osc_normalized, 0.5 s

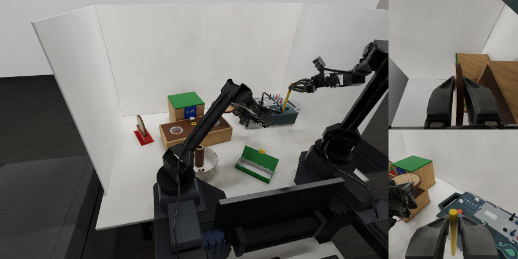R 344 -326 287, 70 59 -40, 65 -76 0, 11. L 410 -54 180, 89 46 -1, 0 -4 -100, 9. Camera -402 323 664, 79 -17 -59, -21 -98 0

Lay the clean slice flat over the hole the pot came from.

[0.000, 0.000, 0.000, 0.000, 0.000, 0.000, 1.00, 0.000, 0.008, -0.203, -0.024, -0.013, -0.010, 1.00]
